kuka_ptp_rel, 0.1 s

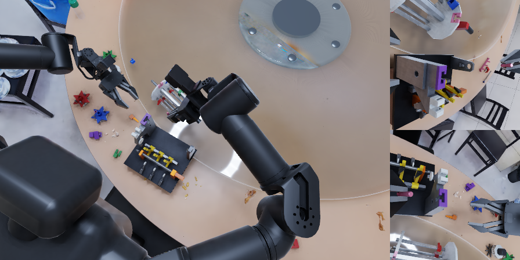R joints -79 -40 74 -111 -51 61 57, 364 -15 279, -32 54 -78, 95 13 -30, 6. L joints 92 111 58 -97 57 -11 -54, 359 185 180, -15 -84 -52, -98 7 17, 44. Camera 162 -221 1010, 26 16 -95, 52 -85 0

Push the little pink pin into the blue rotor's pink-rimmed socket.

R: GRIP(0.0)
L: PTP_REL {A1 -2.62, A2 -0.50, A3 0.83, A4 -4.16, A5 2.22, A6 5.44, A7 2.10}
L: GRIP(44.5)
